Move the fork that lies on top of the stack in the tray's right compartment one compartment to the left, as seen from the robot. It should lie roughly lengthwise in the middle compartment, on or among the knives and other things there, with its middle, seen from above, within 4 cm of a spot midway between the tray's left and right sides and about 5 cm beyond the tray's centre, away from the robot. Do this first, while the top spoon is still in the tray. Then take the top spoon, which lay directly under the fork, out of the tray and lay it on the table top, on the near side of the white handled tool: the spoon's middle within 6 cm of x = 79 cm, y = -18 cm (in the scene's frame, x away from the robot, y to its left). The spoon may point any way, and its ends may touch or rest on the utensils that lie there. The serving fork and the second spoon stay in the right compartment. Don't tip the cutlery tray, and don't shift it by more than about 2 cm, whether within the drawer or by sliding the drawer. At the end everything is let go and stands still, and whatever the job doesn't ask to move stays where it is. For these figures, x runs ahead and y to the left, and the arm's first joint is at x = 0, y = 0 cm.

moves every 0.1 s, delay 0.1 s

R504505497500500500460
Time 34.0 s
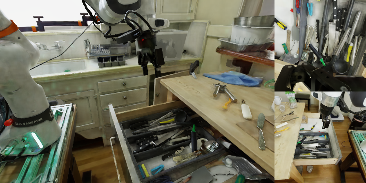C527 R517554386516597481455524586088e401445364

R508511495501501500460
R516522489501501500460
R523531484502502500460
R524530483502502500460
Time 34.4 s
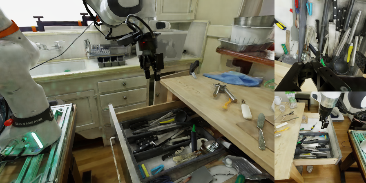C527 R519558384516597483456523587058e405445364

R527533481501501500460
R530533481501501500465
R533534481501500500474
R535536480501500500483
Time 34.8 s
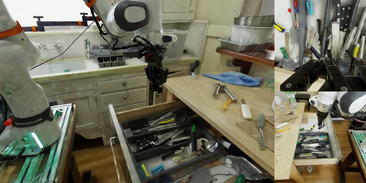C527 R525568379514598484459520589020e415446365

R536537479501500500493
R537538479501500500500
R537538479501501500500
R537538479502501500500
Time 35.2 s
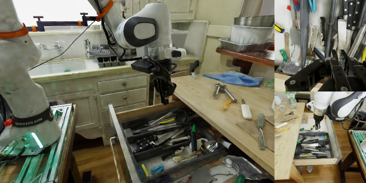C527 R532579374514598486461519590013e427449366

R537538480
R537538480502500500500
R537539481503501500500
R537539482503501500500
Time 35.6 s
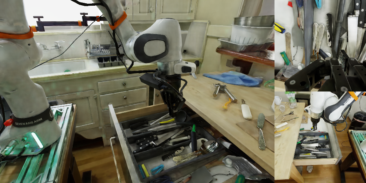C527 R540590368513598487462517591013e440454366

R537539481503501500500
R537539482
R535536483503501499500
R527525488
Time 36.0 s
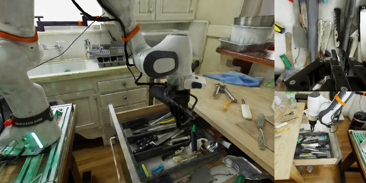C527 R548601362512599488464515592013e451461365

R524521490
R522517492
R521515493502500500500
R519515493
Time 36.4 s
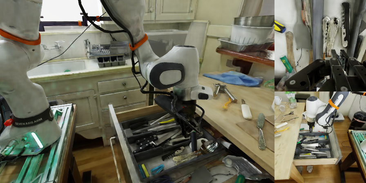C527 R552607359512599489465515593013e457466364

R516511495
R514510496
R513508498
R512507498
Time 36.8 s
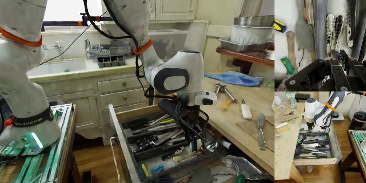C527 R555611357512599489466514593013e460470363

R512507498
R511507497502500499500
R511507497
R510505498
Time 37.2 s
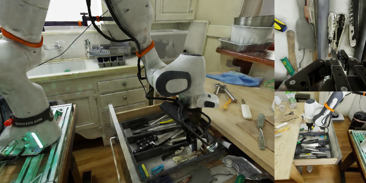C527 R556613356512599489466514593013e462471363

R509503500
R508501501
R507500501
R506500501
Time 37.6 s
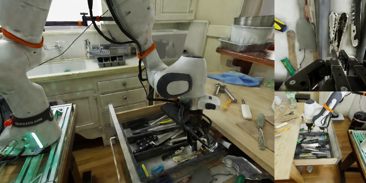C527 R557614356512599489466514593013e463472362

R506500500
R505500500
R504501500
R502501500
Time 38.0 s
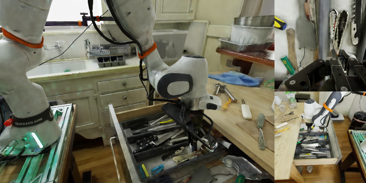C527 R558613356512599491466513593013e463473362

hold
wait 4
R506507501
R513516502
R521526504
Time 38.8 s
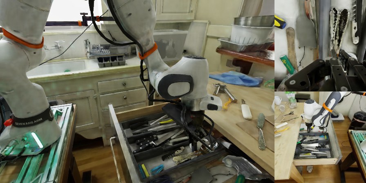C527 R559614356513599491466513593013e465475362

R526532505
R522528504
R520527503
R516523502
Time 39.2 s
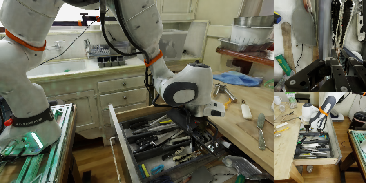C527 R565622357512599491465512593013e470481362

R513517501
R510515501
R507514501
R505513501
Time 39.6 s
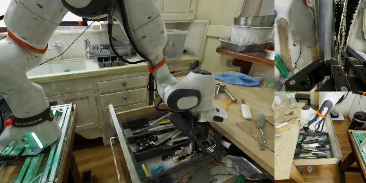C527 R567627357512599491465512593013e473486362

R504512500
R504510500
R504509500
R503508499
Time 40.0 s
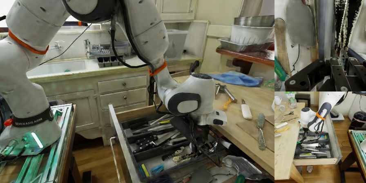C527 R568631357512599492465512593013e474489362

R503508499
R503508499
R502506499
R502504499
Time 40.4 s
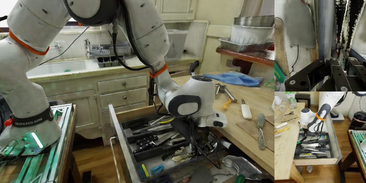C527 R568633357512599492465512593013e475490362

R501502499
R500502499
hold
hold
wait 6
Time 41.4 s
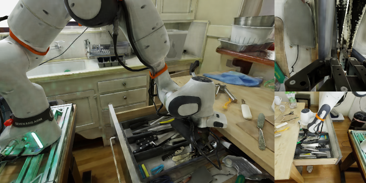C527 R569633357513599491465513593013e475491362

hold
hold
hold
R500501499501500500486
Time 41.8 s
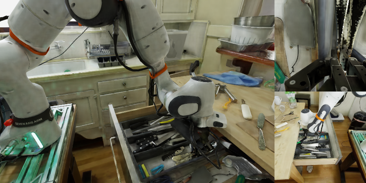C527 R569633357513599491466513593013e475491362

R500501499500500500486
R500500499501500500489
R501499500501500500493
R501499500501500500493
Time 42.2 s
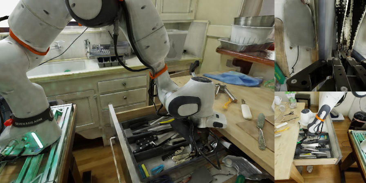C527 R569633357513599491466513593007e475491362

R501499500501500500493
hold
hold
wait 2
R499493501
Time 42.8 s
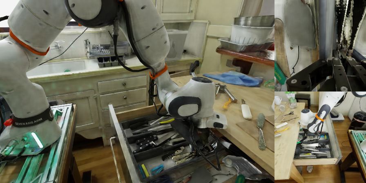C527 R569633357513599491467512593007e475491362

R498486502
R495479504
R493472506
R487464509
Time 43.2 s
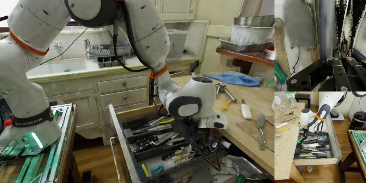C527 R570632357513599492467512594007e475490362

R479458512
R474460512
R472463511
R474472508499500503493
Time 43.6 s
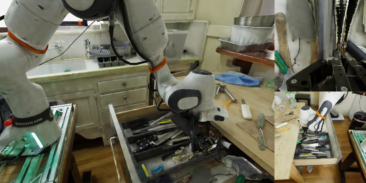C527 R569625359515599493466512593007e472485362

R477479506498500503493
R480485504498500503493
R483487503499500503493
R484488502
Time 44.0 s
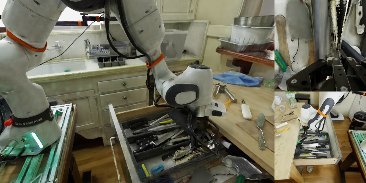C527 R567623360514599493465512593007e470482362

R485487502
R488488502
R491489502
R495493500
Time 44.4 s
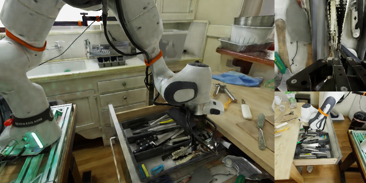C527 R564620361512599492465511593007e469480363

R498498499
R501502498
R502504498
R503504499
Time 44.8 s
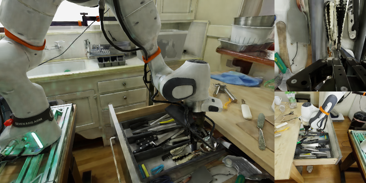C527 R562619361512599492465512593007e467478363

R504503500
R504503500
R504503500
R504503500
R504503500
R504503500
R505502500
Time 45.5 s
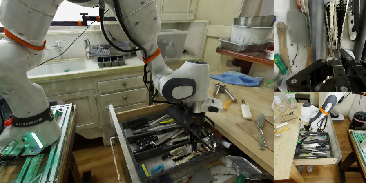C527 R562619361511599492466512593007e468478363

R505501500
R504501500
R502500500
hold
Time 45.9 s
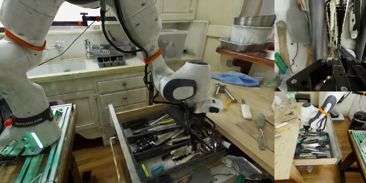C527 R563619361512599492466512593007e468479363

hold
hold
R496499510499500499493
R491499519
R485499532
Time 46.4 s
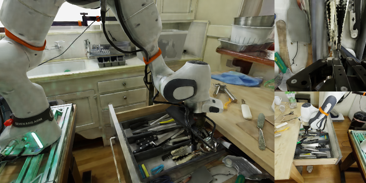C527 R563619362513599491466513593007e468479365

R478499540499500500493
R476497539498499500493
R473495538
R472492538
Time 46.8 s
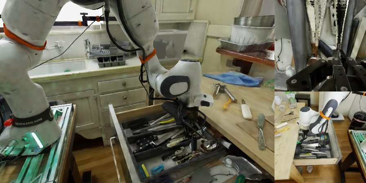C527 R560621376513599490465514592007e467478371

R474491530499500499493
R474493527
R476497522
R479497514
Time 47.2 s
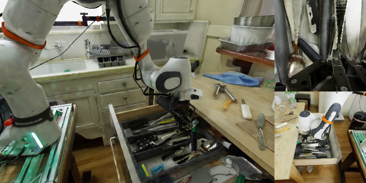C527 R556622386514598489464515592007e466477377

R482503509
R486506505
R488508502
R490507501
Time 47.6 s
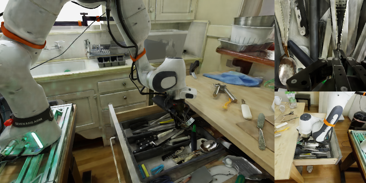C527 R553623390514598489464515592007e465478379

R492509500
R493509499
R494510499
R495508499
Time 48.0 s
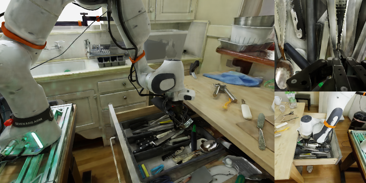C527 R552626390514598489465515592007e466479380

R496509499
R496509499
R497507499
R498505499
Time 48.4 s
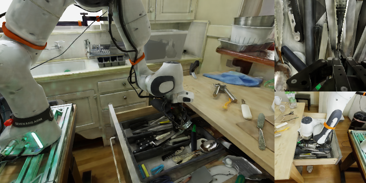C527 R551628390514598489465515592007e467480380

R497504499
R497503499499500501514
R497503499499500501512
R497503499499500501511
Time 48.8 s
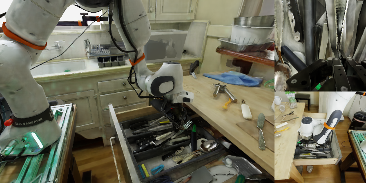C527 R551628390514598489464515592016e467480380

R498502499
hold
hold
hold
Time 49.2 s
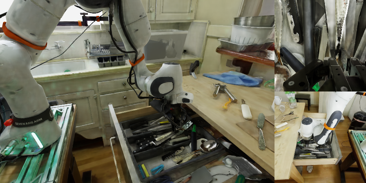C527 R551629390514598489465516592019e467480381

R499489499499501500500
R498479500498502499500
R497467493498503499500
R496458487497504499500
R495464472497504500500
R494474460497504500500
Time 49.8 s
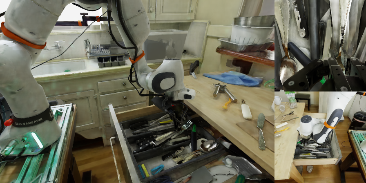C527 R554622388516598485468519593019e465478381

R493485457498504500500
R493494456498504500500
R494497460499503500500
R496498466
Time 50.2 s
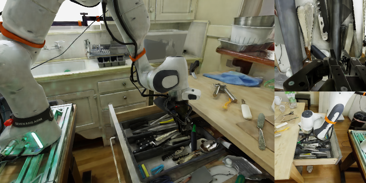C527 R554619374515597481473523593019e464475379

R496498476501501499500
R497498481
R497499484501499499500
R497499486
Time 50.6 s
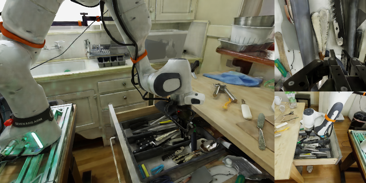C527 R555619367515597479476524594019e464475376

R497500487501499499500
R497500488
R497501491
R497501492
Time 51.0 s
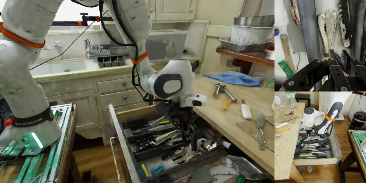C527 R555619363516596478478525594019e464475375

R498502492501497500500
R498502491
R498501493
R498501495
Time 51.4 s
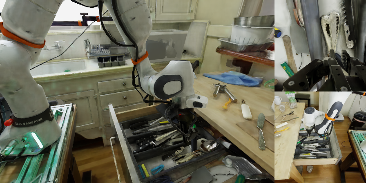C527 R555619361515596478478525594019e465475375

R499501497
R499501498501497499500
R499501499501497499500
R498501499
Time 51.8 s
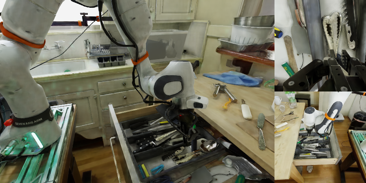C527 R555619361516596478478525594019e465475374

R497501499
R497500499
R498499500
R498498501
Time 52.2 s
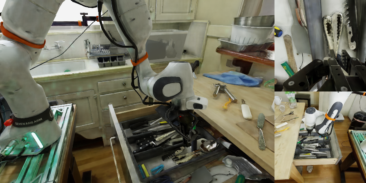C527 R555620360517596479476525594019e465475374

R499498502
R499498502
R499498502
R499498502
R499498502
R499498501
R499498501
R499498500
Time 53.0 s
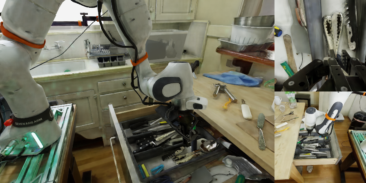C527 R555620360517596479476525594019e465475374

hold
hold
hold
hold
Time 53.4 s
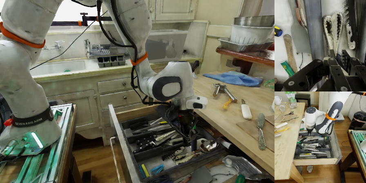C527 R555620361517596480476524594019e465475374

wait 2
R504510501
R509520502
R513528502
R516533501
R517529500
R518528498
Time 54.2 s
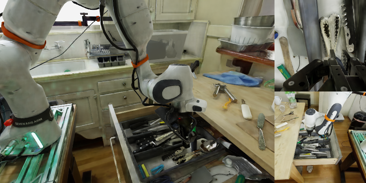C527 R555625361515597480476524594019e467478374

R517525498
R516523497
R515519498
R514517499
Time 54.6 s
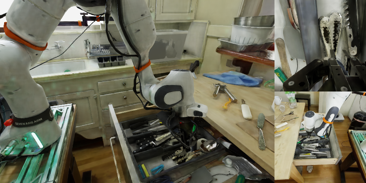C527 R556629360515597479476524594019e469482374

R514516499
R513516499
R513517499
R512518499
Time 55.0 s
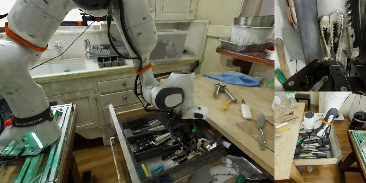C527 R557631360515597479476524594019e471484374

R512518499
R512515499
R512513499
R512511500
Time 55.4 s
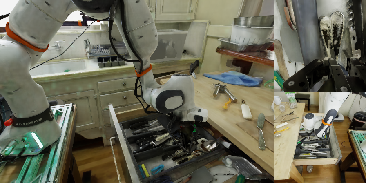C527 R557633360515597479476524594019e471485374

R511510500
R511510500
R510510500
R509509500
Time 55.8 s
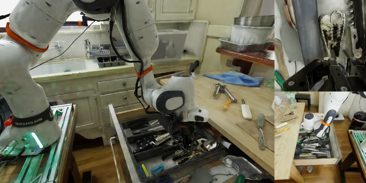C527 R558633360516597479476524594019e472486374

R506507500
R504504500
hold
hold
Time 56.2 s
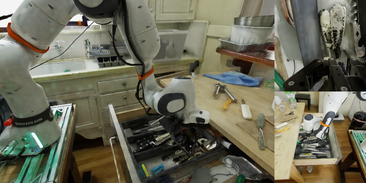C527 R560635360517596480476524594019e473488374

hold
hold
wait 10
R498501499500499501481
R498501499500499501481
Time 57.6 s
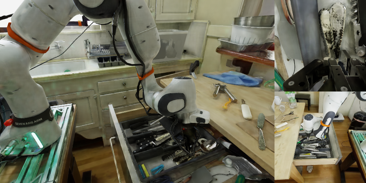C527 R560635360517596479476524594016e473488374

R498501500500499501484
R497502503500499501489
R497502503500499501489
R497502503500499501489
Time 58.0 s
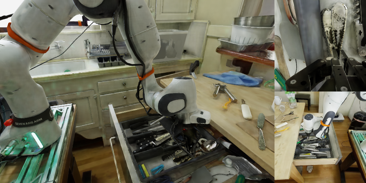C527 R561635359517596479476525594010e473488374

R497502503
R497502503
R497502503
R497502503
R496495504
R495489506
R491482505
R486475504
R478468501
R471462497
R471461495
